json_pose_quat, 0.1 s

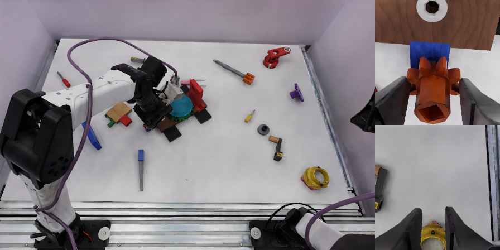R 258 -451 248, 71 -5 -70, -7 -100 1, 18. L 346 110 47, 14 -18 -97, -78 -62 0, 40. Camera -2 3 704, 46 -3 -89, 0 -100 3
{"right": {"position": [0.258, -0.451, 0.248], "rotation": [0.016, 0.922, -0.031, 0.385], "gripper": 0.018}, "left": {"position": [0.346, 0.110, 0.047], "rotation": [0.051, 0.895, -0.430, 0.103], "gripper": 0.040}}

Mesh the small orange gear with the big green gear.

{"right": {"rotation": [0.015, 0.923, -0.031, 0.384], "gripper": 0.019}, "left": {"position": [0.347, 0.109, 0.065], "rotation": [0.056, 0.894, -0.429, 0.113], "gripper": 0.000}}
